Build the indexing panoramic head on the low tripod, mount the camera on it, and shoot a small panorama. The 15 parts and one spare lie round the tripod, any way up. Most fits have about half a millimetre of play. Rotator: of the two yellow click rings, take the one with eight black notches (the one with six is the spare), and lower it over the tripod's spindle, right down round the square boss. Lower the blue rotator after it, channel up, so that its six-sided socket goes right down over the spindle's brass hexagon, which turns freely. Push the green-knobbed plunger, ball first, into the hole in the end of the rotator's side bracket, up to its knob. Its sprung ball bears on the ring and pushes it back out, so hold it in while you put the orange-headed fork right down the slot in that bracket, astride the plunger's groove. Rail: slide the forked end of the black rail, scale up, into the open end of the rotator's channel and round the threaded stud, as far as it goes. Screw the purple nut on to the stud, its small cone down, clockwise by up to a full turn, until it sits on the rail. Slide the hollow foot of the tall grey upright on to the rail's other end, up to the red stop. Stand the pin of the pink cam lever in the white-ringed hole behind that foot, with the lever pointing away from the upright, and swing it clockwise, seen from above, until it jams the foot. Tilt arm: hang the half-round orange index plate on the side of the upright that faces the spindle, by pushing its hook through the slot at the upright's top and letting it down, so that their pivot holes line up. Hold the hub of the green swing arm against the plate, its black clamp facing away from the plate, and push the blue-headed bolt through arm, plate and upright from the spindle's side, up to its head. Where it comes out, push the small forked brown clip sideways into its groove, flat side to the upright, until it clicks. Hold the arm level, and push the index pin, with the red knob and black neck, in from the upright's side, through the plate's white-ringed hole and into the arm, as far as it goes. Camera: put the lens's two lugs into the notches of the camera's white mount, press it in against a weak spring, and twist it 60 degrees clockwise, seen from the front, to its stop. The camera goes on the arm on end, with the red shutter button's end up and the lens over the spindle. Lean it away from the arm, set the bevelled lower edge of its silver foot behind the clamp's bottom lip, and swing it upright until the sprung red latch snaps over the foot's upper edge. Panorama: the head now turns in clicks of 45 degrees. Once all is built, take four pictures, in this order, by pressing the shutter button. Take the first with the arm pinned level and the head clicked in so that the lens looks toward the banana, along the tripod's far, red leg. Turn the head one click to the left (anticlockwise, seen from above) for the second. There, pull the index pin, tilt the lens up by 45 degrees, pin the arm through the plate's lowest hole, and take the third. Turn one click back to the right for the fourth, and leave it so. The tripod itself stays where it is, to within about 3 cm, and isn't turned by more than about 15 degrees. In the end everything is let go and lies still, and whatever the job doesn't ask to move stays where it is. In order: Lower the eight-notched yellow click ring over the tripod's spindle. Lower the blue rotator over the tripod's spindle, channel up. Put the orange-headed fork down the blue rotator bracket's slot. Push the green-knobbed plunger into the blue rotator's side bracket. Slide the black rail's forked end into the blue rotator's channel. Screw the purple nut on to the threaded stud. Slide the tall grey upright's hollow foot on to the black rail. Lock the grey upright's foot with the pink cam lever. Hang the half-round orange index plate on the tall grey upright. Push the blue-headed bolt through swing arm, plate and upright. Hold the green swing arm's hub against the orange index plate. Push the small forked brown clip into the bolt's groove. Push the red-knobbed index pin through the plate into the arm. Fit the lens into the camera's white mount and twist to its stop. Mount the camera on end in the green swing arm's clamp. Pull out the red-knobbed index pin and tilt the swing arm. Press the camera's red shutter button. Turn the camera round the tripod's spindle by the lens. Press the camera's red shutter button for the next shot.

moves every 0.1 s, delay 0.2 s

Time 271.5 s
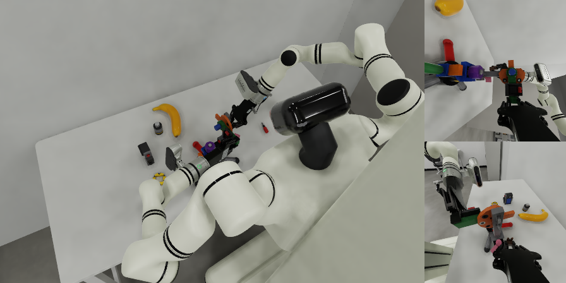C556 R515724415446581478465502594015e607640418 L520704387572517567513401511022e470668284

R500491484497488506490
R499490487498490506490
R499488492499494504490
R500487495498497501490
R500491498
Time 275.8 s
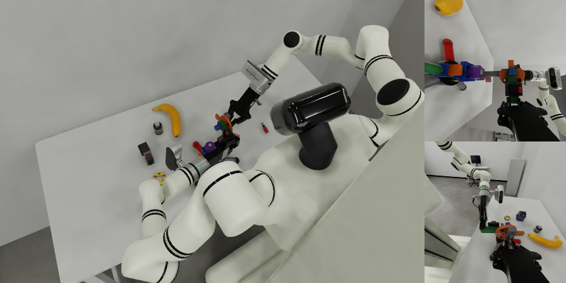C556 R514709407442571459441499581015e608641418 L520704387572517567513401511022e470668284

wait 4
R500500500500500500514
R500500500500500500511
R500500500500500499508
R501502501
R501502501
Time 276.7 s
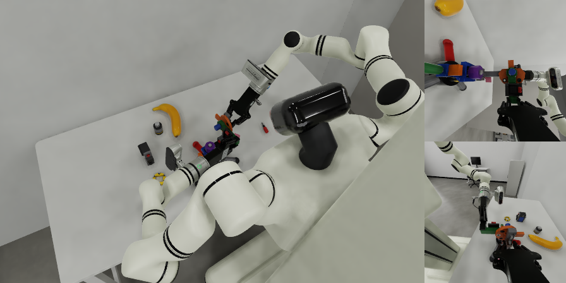C556 R514708407442570459442499581024e608641418 L520704387572517567513401511022e470668284

hold
R506494504
R511486508
R516488513498505496500
R521495514496509491500
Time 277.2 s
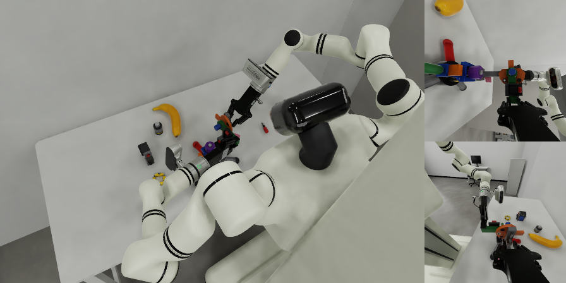C556 R515707408443571459441500581025e609639418 L520704387572517567513401511022e470668284

R519504512496511488500
R513509509496512488500
R510511508496513489500
R511512509497513489500
R511512509497513488500
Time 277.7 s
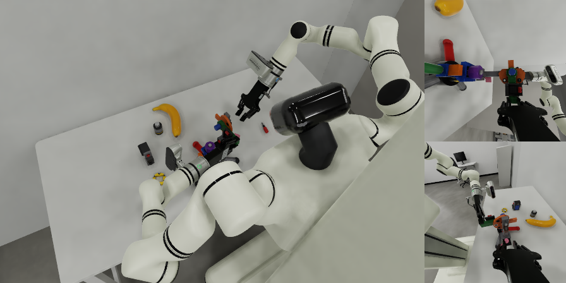C556 R524708414449577463460516590025e612634419 L520704387572517567513401511022e470668284

R510511509497513489500
R509511509498513489500
R511512509498514489500
R509511508498514490500
R510511509498514490500
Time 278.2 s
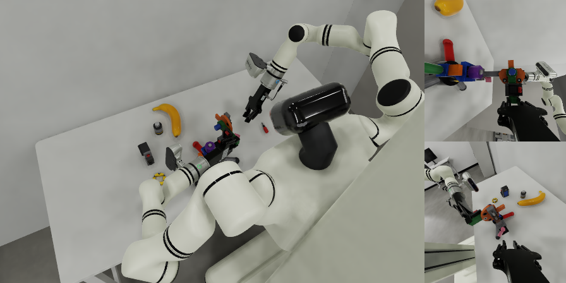C556 R531715418458585469490529595025e610630420 L520704387572517567513401511022e470668284

R510511509499514490500
R510512510499515490500
R510511509499515491500
R509511508499515491500
R510512508500515491500
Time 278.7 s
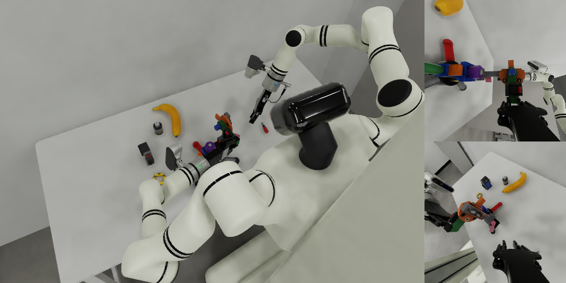C556 R537722422467592476523532592025e608628420 L520704387572517567513401511022e470668284

R509512509500515491500
R509511508500515492500
R509511508501515492500
R510512508502515492500
R508512507501515492500
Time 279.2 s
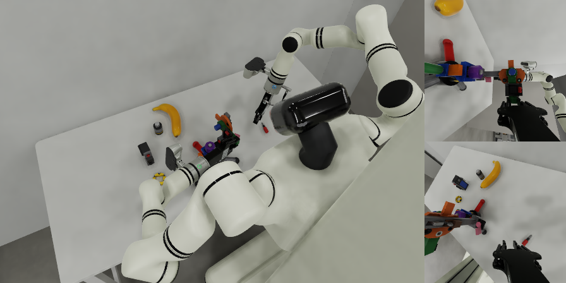C556 R543729426478596483555527579025e605627420 L520704387572517567513401511022e470668284

R509512507501515493500e495509500
R509512508502516493500e497511499
R513514506502516492500
R512514506502516492500
R510513508503516493500
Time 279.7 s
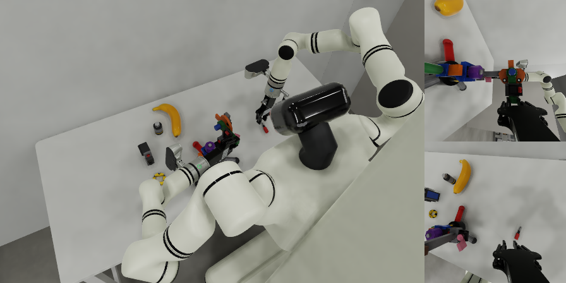C556 R549735430488599491580515559025e602629420 L520704387572517567513401511022e470668284

R509512508504516494500e496512498
R508513507503514495500e498516498
R510516503502511495500
R508514502502509496500
R502511501501504499500
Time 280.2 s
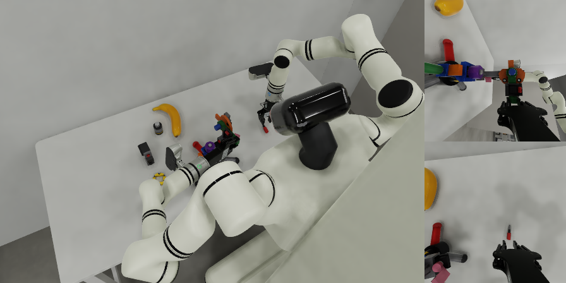C556 R554742434498600498594503533025e599633420 L520704387572517567513401511022e470668284

R500509501e501513497
R501508500e502514497
R503509499500501499500
R502509499
R501508500
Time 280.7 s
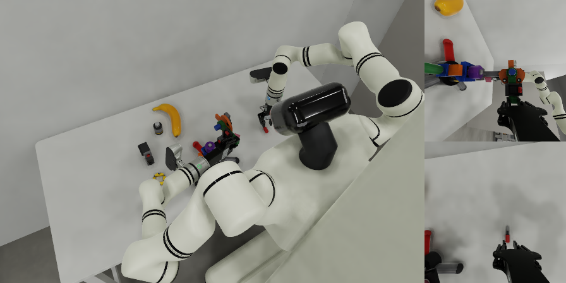C556 R555747434500600500596500528025e598638419 L520704387572517567513401511022e470668284

R501506500
R500503500
hold
hold
hold
